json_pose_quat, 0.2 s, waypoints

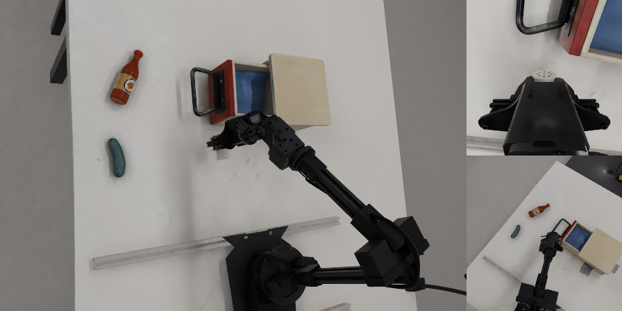R 265 106 69, 1 0 -100, 20 -98 0, 26. Camera 148 501 766, 11 -51 -85, -6 -86 51
{"arm": {"position": [0.265, 0.106, 0.069], "rotation": [0.000, -0.995, -0.101, -0.005], "gripper": 0.026}}

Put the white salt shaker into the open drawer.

{"arm": {"position": [0.265, 0.106, 0.078], "rotation": [0.003, -0.992, -0.129, -0.008], "gripper": 0.012}}
